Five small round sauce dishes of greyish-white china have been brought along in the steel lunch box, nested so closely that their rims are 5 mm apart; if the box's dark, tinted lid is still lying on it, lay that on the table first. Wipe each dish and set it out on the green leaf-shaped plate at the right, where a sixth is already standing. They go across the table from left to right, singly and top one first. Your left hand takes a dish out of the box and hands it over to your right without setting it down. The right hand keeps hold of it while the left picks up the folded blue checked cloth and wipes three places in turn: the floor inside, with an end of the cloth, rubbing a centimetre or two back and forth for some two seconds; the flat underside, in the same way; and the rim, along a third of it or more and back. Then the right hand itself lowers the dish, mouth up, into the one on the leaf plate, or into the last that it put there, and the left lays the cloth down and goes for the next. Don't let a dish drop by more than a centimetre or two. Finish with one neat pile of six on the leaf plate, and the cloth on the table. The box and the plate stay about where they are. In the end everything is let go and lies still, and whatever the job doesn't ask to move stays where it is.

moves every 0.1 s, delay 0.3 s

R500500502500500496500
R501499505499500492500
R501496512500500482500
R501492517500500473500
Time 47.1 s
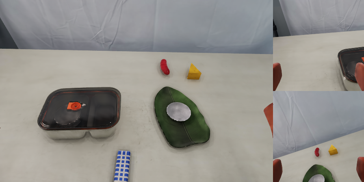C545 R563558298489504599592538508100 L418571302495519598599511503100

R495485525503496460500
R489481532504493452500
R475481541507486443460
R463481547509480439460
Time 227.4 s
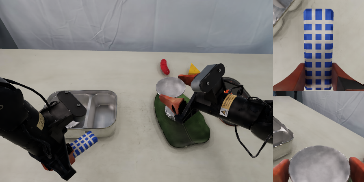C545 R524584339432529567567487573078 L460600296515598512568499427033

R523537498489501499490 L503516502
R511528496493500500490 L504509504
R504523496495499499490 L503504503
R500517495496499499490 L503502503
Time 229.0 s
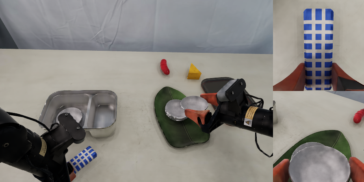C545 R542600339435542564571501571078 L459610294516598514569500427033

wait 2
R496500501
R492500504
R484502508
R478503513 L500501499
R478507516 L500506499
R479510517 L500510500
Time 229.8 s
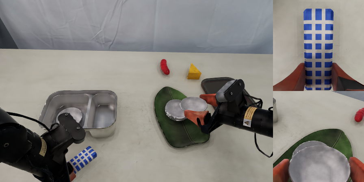C545 R540601339435543563570501571078 L459610294516598514569500427033

R486512513 L500515500499500501490
R492512510 L501518500
R496509507 L501517500
R497504505 L501516500
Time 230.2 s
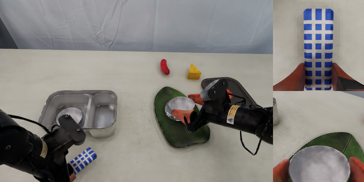C545 R533605343435544562570503572078 L458613294515598514569500428033

R497499505503501500490 L501510500
R498497504 L502505500500501500490
R498497504502501500514 L501502499499501500520
R499498503501500500512 L501501499499501500520
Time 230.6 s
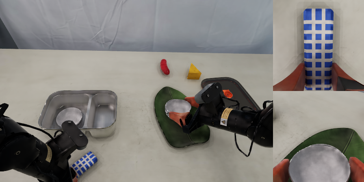C545 R532609344435544562570502571078 L458618294514598513569499428033

R498498502501500500508 L501500500500501500514
R499498502
R499499501
hold
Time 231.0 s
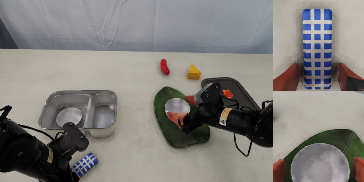C545 R532608344436544563571502571089 L458619293514598512569499428051

hold
hold
hold
R500495500 L501492500
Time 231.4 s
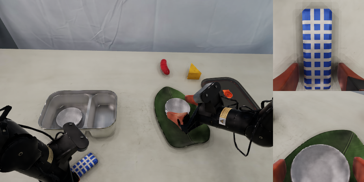C545 R532608345436544563571501571089 L458619294514598512569499428052

R500490500 L501485500
R497480497502500500500 L501470500
R494472494503499500500 L500457499
R485469485506497499508 L497450504499500500537
R479471477507496497508 L494448509499500500537
R471475468510495496500 L488457523500502501523
R469476466514496495500 L484467534500504500500
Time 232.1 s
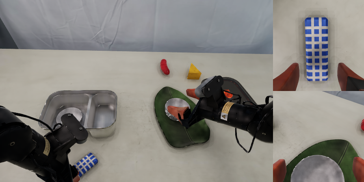C545 R531601345436541565571498571091 L459610294515598513568499427059

R466477464516496495500 L480481546500505500500
R465474464518496496500 L479492553499506499500
R467474466518496496500 L479498558499507499500
R469475468517496496500 L479499559500507499500
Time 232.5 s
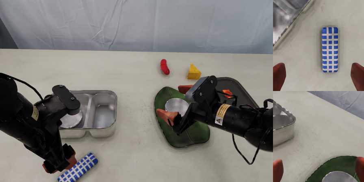C545 R520593336433536565565486574097 L456597303515598513567500426088

R476479474513497497500 L481502554500506498500
R481483479511498498500 L483504548499505498500
R490489486507499499500 L488508534499504498500
R496494491504500499500 L492510523499503499500
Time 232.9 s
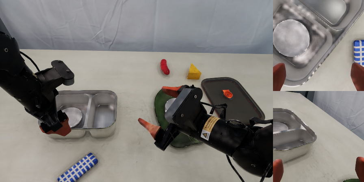C545 R507585325430526567559468574097 L449596323517598513562500422088

R501497495 L496508511
R502499497 L499504505
R503500497 L500500502
R503500497 L501498502
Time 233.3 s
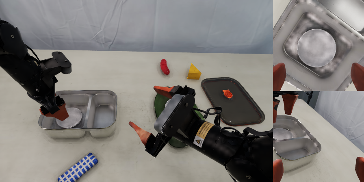C545 R503581321429522567557461572097 L445599335518598511559498419088

R503500497 L501497502
R502500498 L501497502
L500498502
L500498501
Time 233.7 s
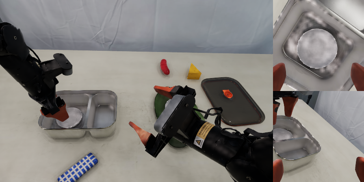C545 R503581321430522568557461572097 L445600335518598510558498418088

hold
hold
hold
L502501501499500501500
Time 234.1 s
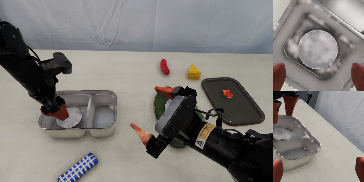C545 R503581321430522568557461572097 L445600335519598510558497419088

L503502503498500502500
L506510504496500504500
L508518503494500507500
L508527501494500507500
L506532500494500506500
L503532499496500504500
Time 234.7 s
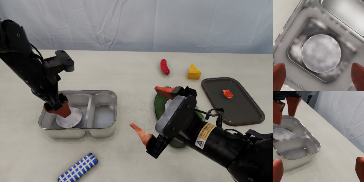C545 R503581321430522568557461572097 L446601338517598511559498419088

L501530501
L500522500
L499517497
L500511496
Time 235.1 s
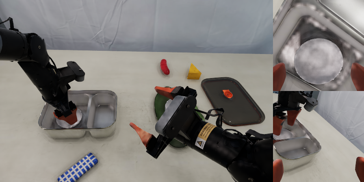C545 R503581321430522568557461572097 L448610338512599505559496419088

L500508496
L500506495
L500506495
L500505495
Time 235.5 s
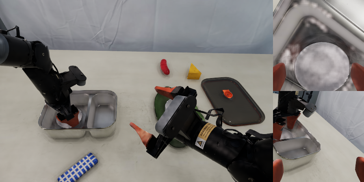C545 R504581321430522568557461572097 L448614339512599506559497420088

L501505495
L500504495
L500503497
hold
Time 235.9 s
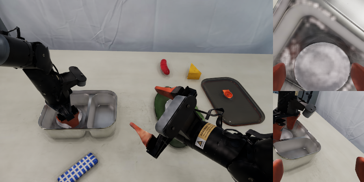C545 R504581321430522568557461572097 L448614339512599505559497419088

hold
hold
hold
L500500500500500500477
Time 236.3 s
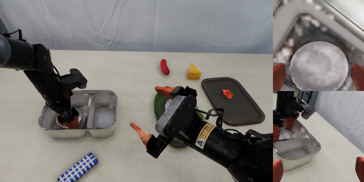C545 R504581321430522568557461572097 L448615338511599504559497419088

L500500500500500500477
L500500500500500500488
L500500500500500500489
L500500500500500500489
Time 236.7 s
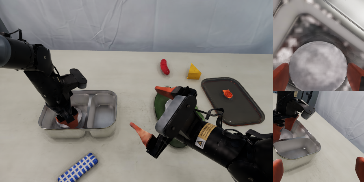C545 R504581321430522568557461572097 L448615338511599504558497419078

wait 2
L500496500
L500491500
L500481500
L500472501
L501462502
L501457502
L508458500503501498490
L514460498505502497490
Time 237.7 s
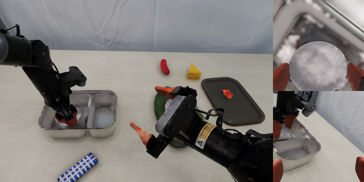C545 R504581321430522568557461572097 L448612337511599504558497419078

L528467496508504494490
L539471494509505493490
L551474491511505490490
L558476489512505489490
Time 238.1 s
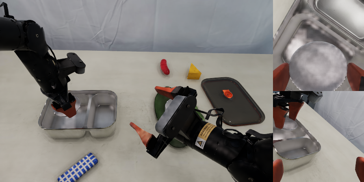C545 R504581321430522568557461572097 L450601338512599507557499418078

L562475489513505488490
L564474490513506488490
L562474491513505488490
L560475491512504489490
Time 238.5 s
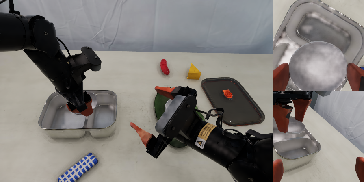C545 R504581321430522568557461572097 L466594334520597516551503414078

L551477493510503490490
L543479495509503492490
R497501502 L529480500507502494490
R495501505 L520483502506500495490
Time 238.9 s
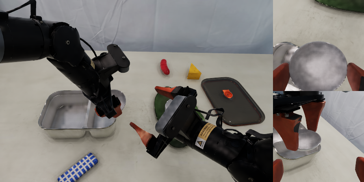C545 R504581321430522568557461572097 L485589330531592525545508411078

R489502511 L510487504504499497490
R483504517 L506489504503499497490
R479505520 L504490505503500498490
R478507520 L504490505503500498490
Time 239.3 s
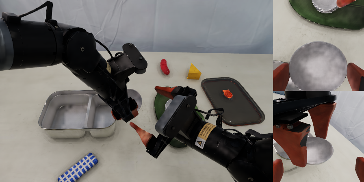C545 R503581321430522568557461572097 L494586328536589529544511411078

R482506517 L504490504502500498490
R486505514 L504491503
R491504508 L503492502
R494505504 L502495501
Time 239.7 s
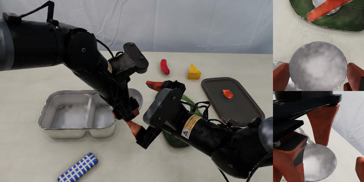C545 R498582327429521568557461572097 L494586328536589530544512411078

R496505502 L501497500
R496505501 L500498500
R496505501
R496505501
